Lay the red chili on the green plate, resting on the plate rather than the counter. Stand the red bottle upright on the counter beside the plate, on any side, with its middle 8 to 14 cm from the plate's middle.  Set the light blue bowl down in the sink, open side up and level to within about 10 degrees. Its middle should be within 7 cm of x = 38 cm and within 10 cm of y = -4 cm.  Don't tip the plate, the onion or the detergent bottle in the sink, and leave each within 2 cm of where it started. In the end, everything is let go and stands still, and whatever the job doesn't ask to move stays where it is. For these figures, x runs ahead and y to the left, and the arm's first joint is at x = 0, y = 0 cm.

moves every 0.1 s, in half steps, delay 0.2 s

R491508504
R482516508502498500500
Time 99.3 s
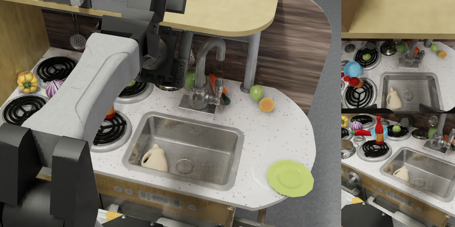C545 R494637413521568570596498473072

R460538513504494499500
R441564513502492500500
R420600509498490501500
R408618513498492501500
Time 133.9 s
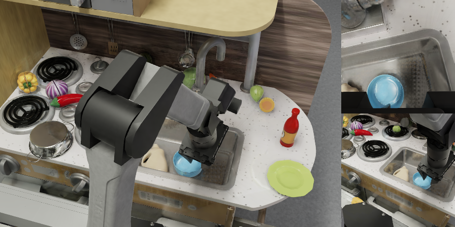C545 R515695410513588546589510456027

R437438538521444482500
R416460539519428480500
R409474538519420480500
R405486528519416480500
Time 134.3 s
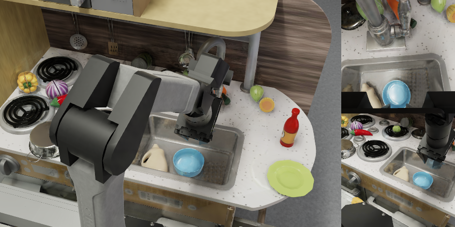C545 R512681416511582556596506471027

R405490528520414478500
R403488526520414478500
R403484528522414478505
R405484528524414479505
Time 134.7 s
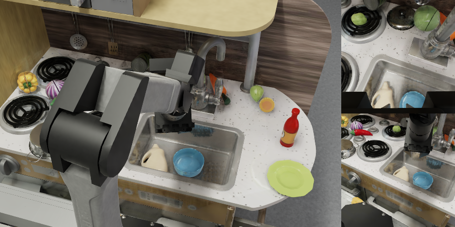C545 R500681420496578563600499507027

R407484529524414477505
R405488526524412477500
R405492526522412478500
R407494529522412478500
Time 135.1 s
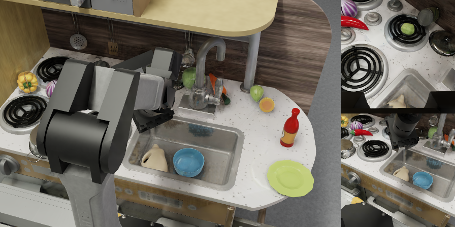C545 R485680426474573563585486551030

R407492535524412479500
R409480544527412480500
R410478548529412480505
R412478549531414481505
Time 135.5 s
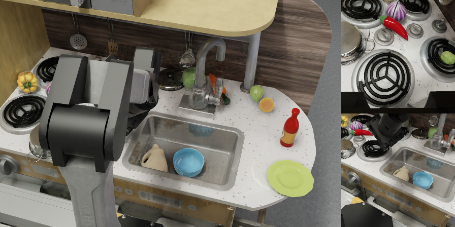C545 R471682427455573551554476581030

R415482554531414481505
R418482558531414481500
R424484576528436486500
R429484590525460492500
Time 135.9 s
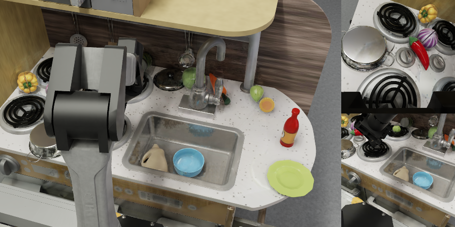C545 R458682433442574534513467593035

R442486585515478497500
R455490574508490500500
R470492555504494499500
R476494539
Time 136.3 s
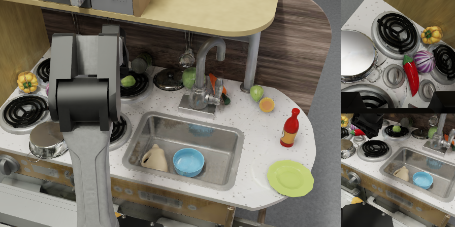C545 R449682446438573528492458590035

R482492524
R484492515
R488494507
R488494507
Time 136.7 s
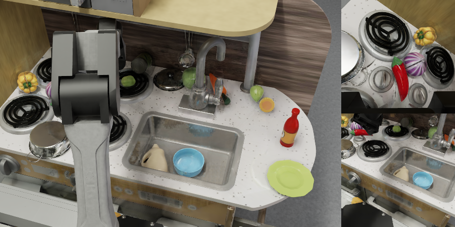C545 R447682451438573528490457590035

R488494507
R488494507
R490496506
R495498503
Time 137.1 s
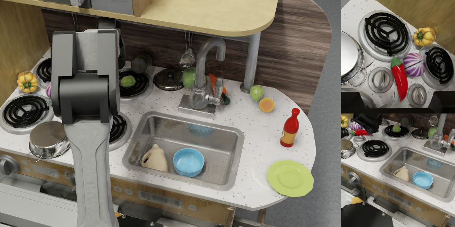C545 R447681452438573528490457590035

hold
hold
hold
hold
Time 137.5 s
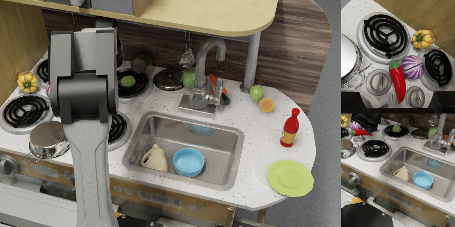C545 R445681452438573528489456589035

hold
R493506504
R485514511502498500500
R480522516
R477526517502496499500
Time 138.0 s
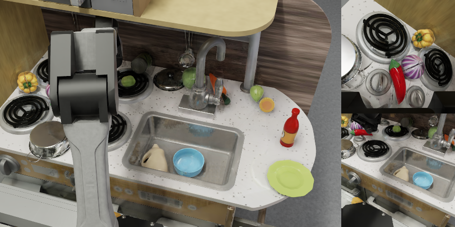C545 R445681452438573528489457590035

R481526518
R485524519
R489520518
R492516515
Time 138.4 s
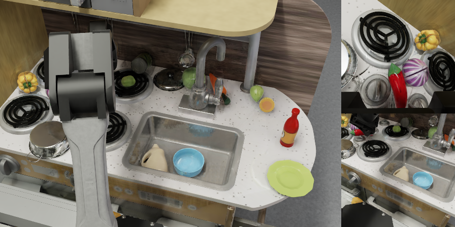C545 R441686455438574527487457589035

R496510509
R497510505
R498508501
R498510501
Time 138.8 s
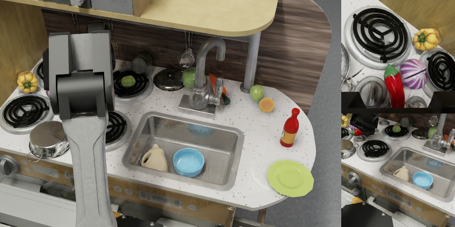C545 R440688457438574528487456589035

R498508501
R498510501
R498510500
R499510498
R499510498
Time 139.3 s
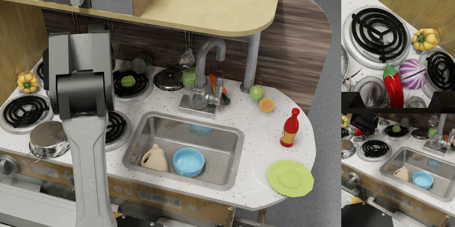C545 R440688457438573528488456589035

R499508498498500500464
R499508498498500500464
R499504496500500500478
R501504496498500500481
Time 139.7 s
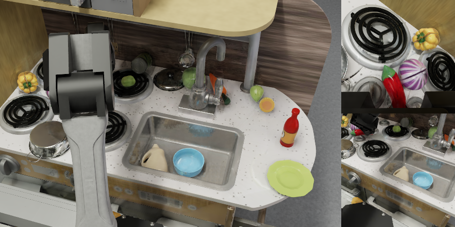C545 R440688457438573528488455589021

R501504494498500500481
R501504496498500500481
R501504496
R501504496
R501504496
R501504496
R501504496
R501504496
R501504496
R501502496
R501504496
R501504496
R501502496
R501502496
R501502496
R501502496
R501502496
R501502496
hold
R500502498
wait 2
R503490495
R506478493
R515458487505500503490
R523440483513500505490
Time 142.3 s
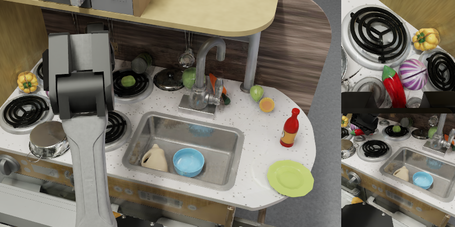C545 R440688457438573528487456589019

R532430477522500510490
R539428476532500514490
R536432486532500514490
R526434494528498513490
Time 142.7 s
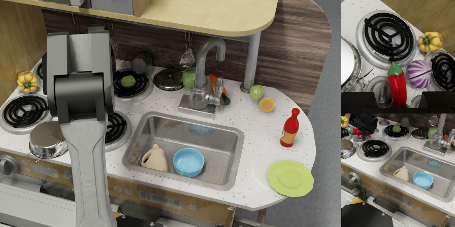C545 R442686451438572529487454588018

R514442503520496509490
R506448510518496509485
R503448515517496506492
R503442521519498507500
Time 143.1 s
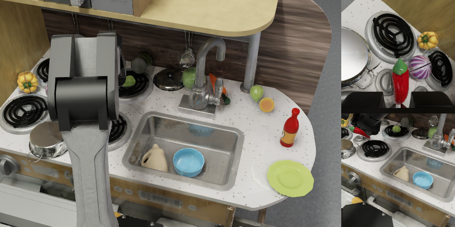C545 R446684448435569534490448585004

R504438526521498507500
R500500500500500500500
R500500500500500500500
hold
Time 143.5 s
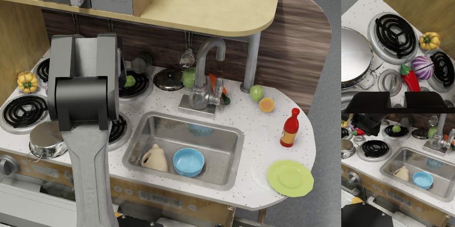C545 R446684447435568534490448585000

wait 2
R498498500491520510514
R499494498485540521508
R498488491476558531511
R500476490471568536500
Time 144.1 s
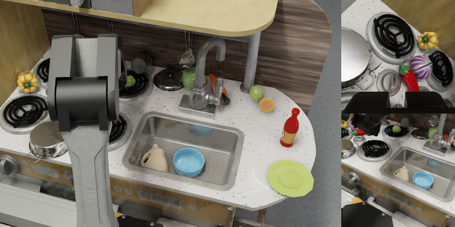C545 R446685447435567536494448585007

R500468492468572540512
R500468492467574541506
R497474489465574541511
R493478488465574541507
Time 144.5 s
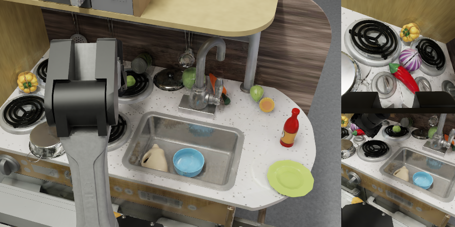C545 R447683447438560550529459586015

R492476492467574541511
R493474494469576542507
R492474498469576542510
R491474502471578542505
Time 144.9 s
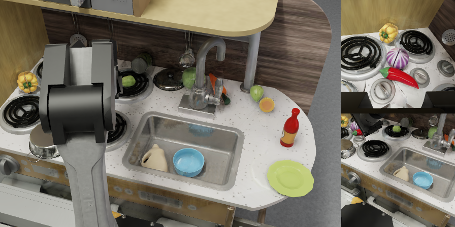C545 R446682445446558561563480575028

R487476509473578543500
R488480514473578543500
R489484520476578541500
R490482526478578542500
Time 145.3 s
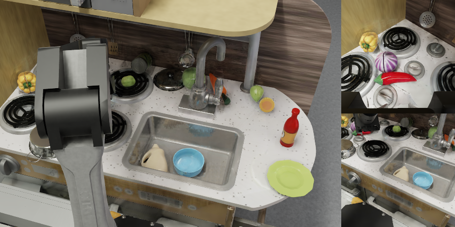C545 R445680445459560569588504548035

R488482532478578542500
R487480538480580540500
R487482546482580541500
R487490544480580540500
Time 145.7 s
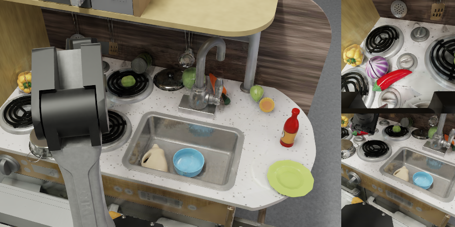C545 R443681445474565571596525512035

R488496542480580540500
R486494542482578541500
R483490543484578541500
R483490545484578541500
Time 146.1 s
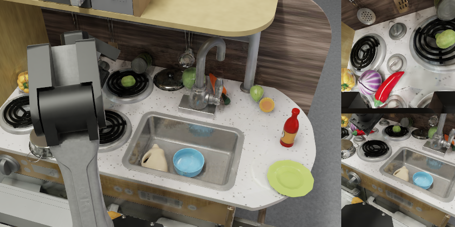C545 R442682447489572568588539472035

R482488547486576540500
R482490547489574538500
R484488541496552526500
R487486536504534517500
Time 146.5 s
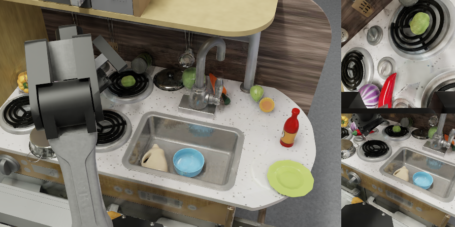C545 R441683449500581559563546438035

R489486528506518510500
R490488524505510505500
R489490522505506503500
R489490522506504501500
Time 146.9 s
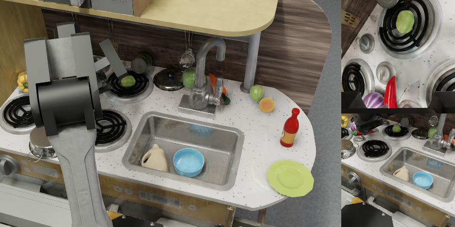C545 R440682451504582557548548427035

R492492517
R493496511
R498498508
R499500504
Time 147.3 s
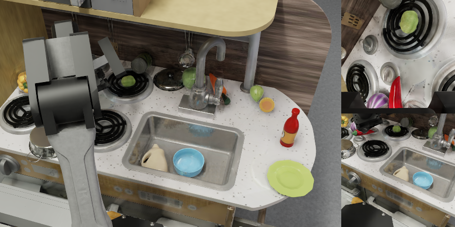C545 R439681453504581558546550427035

hold
hold
hold
hold
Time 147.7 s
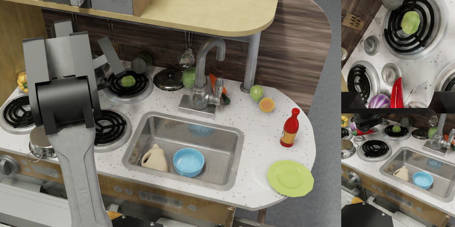C545 R439681454504581559546551427035

R499508506497506495500
R497516514497510489500
R497524520495512486500
R504530519497512489500
R510530519498510493500
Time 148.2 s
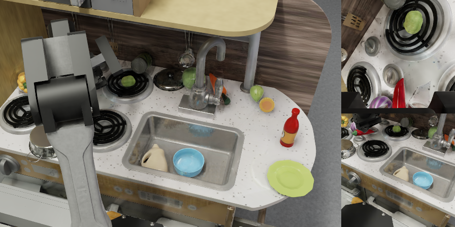C545 R438682456508581558546549426035

R514528518497508495500
R512520517
R513516515
R512512509
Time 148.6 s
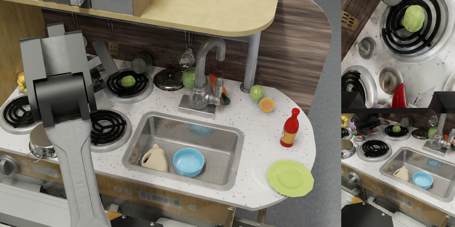C545 R438687459513581556545546424035

R511512505
R510512500
R510512500
R510512500
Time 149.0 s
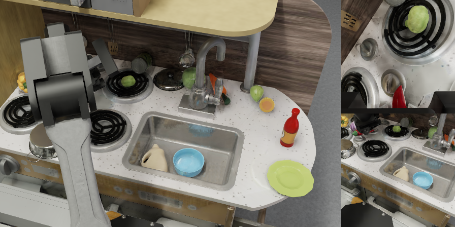C545 R438688460513581557545546424035

R506512499
R507512498
R507512498
R505512497
R505512497498500500494
R505514497498500500494
R505514495498500500467
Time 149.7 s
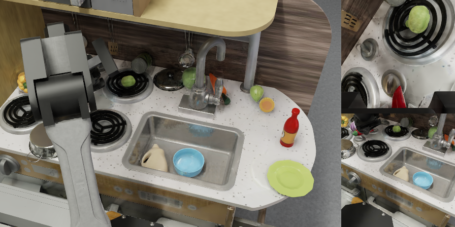C545 R438688461514581557545546424035

R506510493498500500472
R506510493498500500478
R506510493496500499479
R506510493496500499479
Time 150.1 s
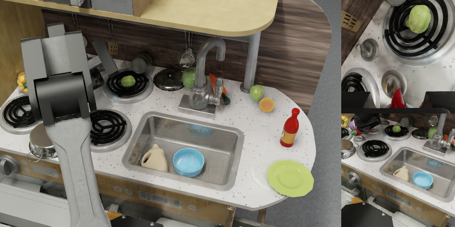C545 R438688461514581558545547424021

R506508493498500500479
R505496487
R505484481
R504468468
R504452458
R507438444
R508426442
R506426450
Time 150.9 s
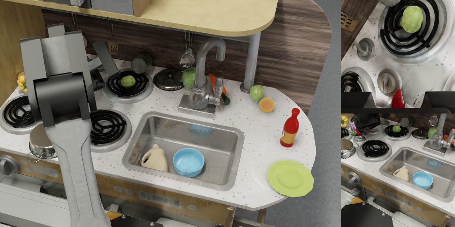C545 R439688458514582555545545423021

R501432463
R497446479506498501490
R495452486506498501490
R494454492508498502490
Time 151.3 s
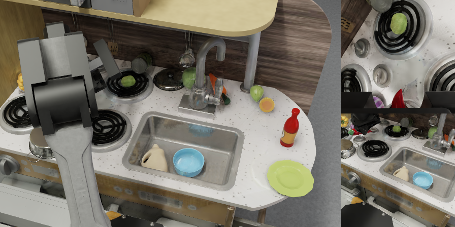C545 R441683451515583554545543422021

R494452492508498502490
R493452494508498502490
R493452494508498502490
R494456499510498502490
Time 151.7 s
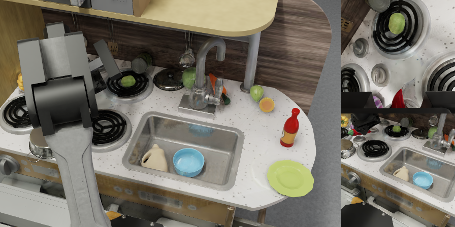C545 R441683450515583553545542421021

R496470499506498501490
R499490498
hold
R499504498
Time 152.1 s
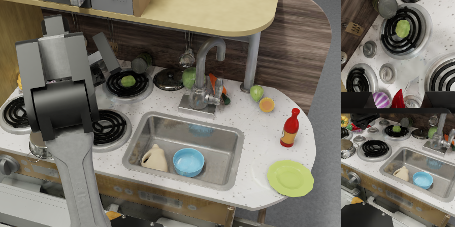C545 R441677450514581557544546423021

R499504498
hold
hold
hold
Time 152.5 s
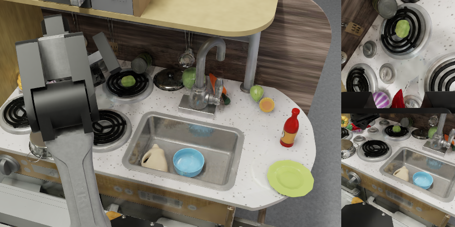C545 R441677450514581556544546423020

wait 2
R511502490
R521500480500498498490
R547496458499496496490
R564482448503492495490
R597472433504492493490
R615472423504490491490
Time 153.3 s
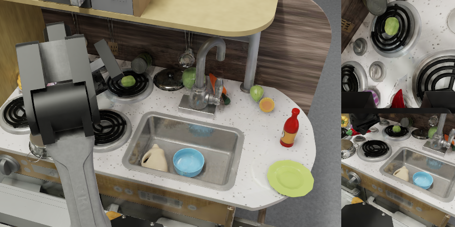C545 R444679443515583554547542422020

R628480422500486490490
R633486427498482489490
R636490438499480487490
R636492447499478487490
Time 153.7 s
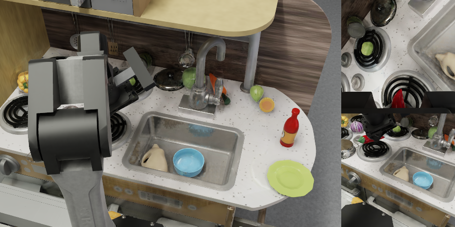C545 R465676430518582554550540423020

R639494453499476487490
R640494458499474487490
R640496458499472487490
R637494459501470488490
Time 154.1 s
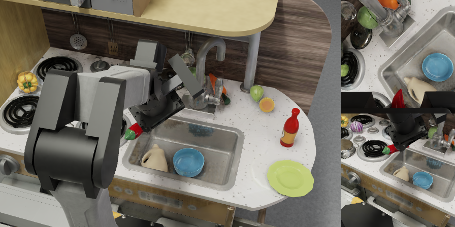C545 R490675420521583552554535424020

R640492464501470486490
R644492473499472485490
R650488477501472486490
R656486478502472484490
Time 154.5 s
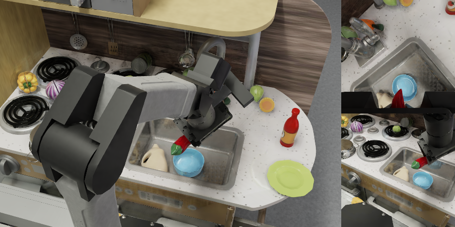C545 R514676411521583552561530427020

R658484475502474484490
R658484475502474482490
R649484478502476484490
R641486480502478484490
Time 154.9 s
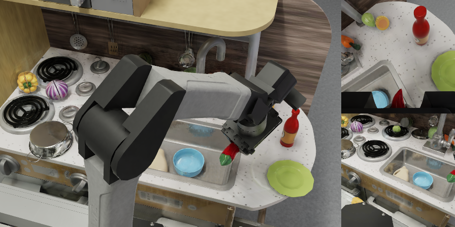C545 R539675404520583552568526431020

R619496486503480486490
R604506488503484488490
R570530492504488493490
R546546499503492495490
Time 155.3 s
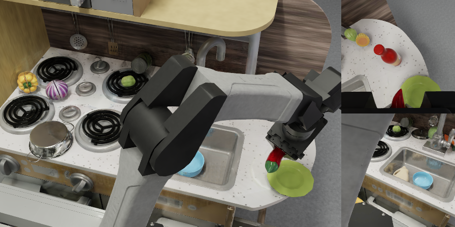C545 R559674399521582553575521437020

R526552502503494497490
R514556501
R503558495
R499558494498500508490
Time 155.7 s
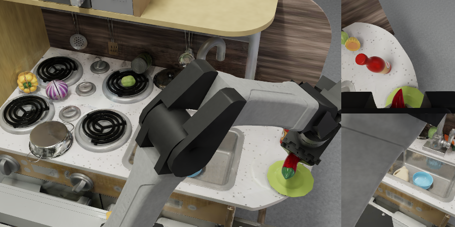C545 R566678399523580555578518441020

R501546494499502506490
R503534495
R503526495
R503524495
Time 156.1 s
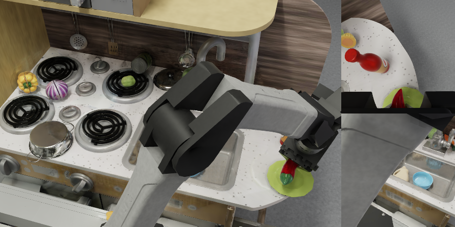C545 R566683399522580555579519441020

R505522495
R505524495
R503522495
R501514494
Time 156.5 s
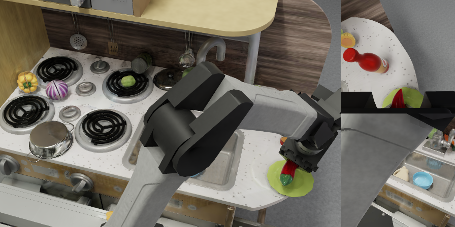C545 R566684399522581555579519441020

R500506498
hold
hold
hold
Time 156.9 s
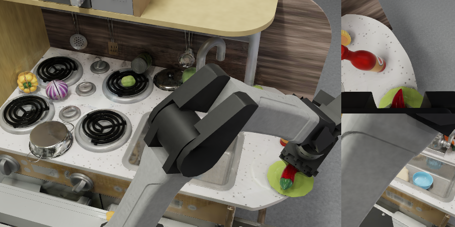C545 R566686399521581554578519440020

hold
R500500500500500502520
R500500500500500502520
R500498500500500500519
R502496500
R502494500
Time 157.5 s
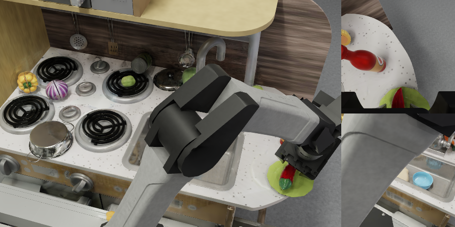C545 R566687399521581555578520441041

R502494500
R502494500
R502494500
R502480499
R501466496
R501432488
